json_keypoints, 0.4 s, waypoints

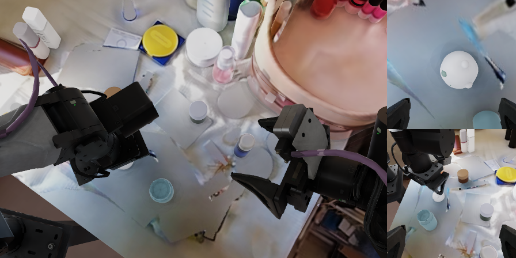R 222 -87 235, 17 88 -44, 95 -26 -15, 86. L 185 145 67, -1 1 -100, 62 -78 -1, 78. Camera 112 -25 704, 25 6 -97, 23 -97 0
{"right": {"points": [201.8, -192.9, 288.8, 171.6, -73.7, 243.3, 272.6, -101.0, 227.6]}, "left": {"points": [185.7, 144.4, 186.8, 215.1, 107.2, 66.3, 154.2, 183.6, 67.4]}}

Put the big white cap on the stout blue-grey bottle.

{"right": {"points": [201.6, -192.9, 289.2, 170.8, -73.5, 243.7, 273.0, -101.2, 227.9]}, "left": {"points": [193.4, 148.7, 135.8, 223.9, 111.5, 15.7, 163.0, 186.4, 15.8]}}
